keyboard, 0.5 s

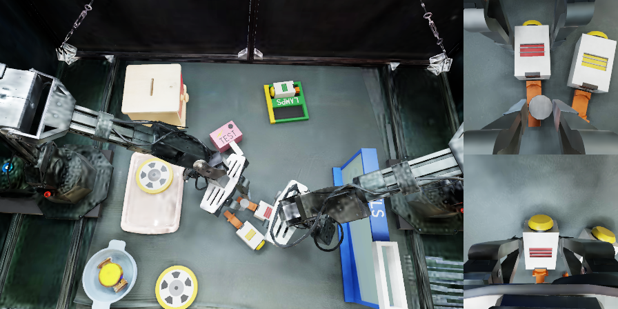R 98 759 127, -16 98 7, -46 -1 -89, 40. L 25 738 155, 41 88 -22, -49 1 -87, 23. Camera 784, -1 93 36, 100 1 0

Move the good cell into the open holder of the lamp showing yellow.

R> r2 z17 L> a25 f3 s27 i5 e12 j7 x23
